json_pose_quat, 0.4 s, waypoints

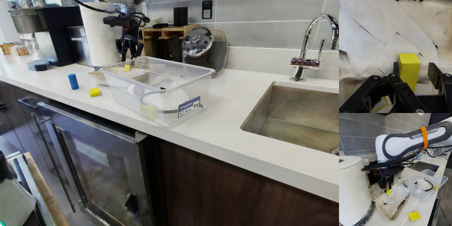R 576 334 72, -23 6 -97, -28 95 12, 47. Camera 79 -456 273, 60 65 -46, 71 -70 -6
{"arm": {"position": [0.576, 0.334, 0.072], "rotation": [0.108, 0.149, -0.982, -0.047], "gripper": 0.047}}

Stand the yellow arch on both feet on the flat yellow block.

{"arm": {"position": [0.576, 0.332, 0.061], "rotation": [0.097, 0.155, -0.982, -0.047]}}
